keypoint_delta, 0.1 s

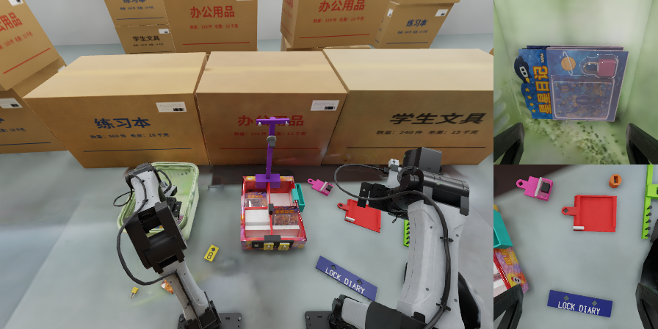R 374 526 326, 16 89 43, 93 1 -37, 97. L -327 722 400, -2 100 -4, 100 1 -5, 85. Camera 822, -2 73 68, 100 2 0

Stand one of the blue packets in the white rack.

R500500500496500502504500498 L502517500496501507505501509
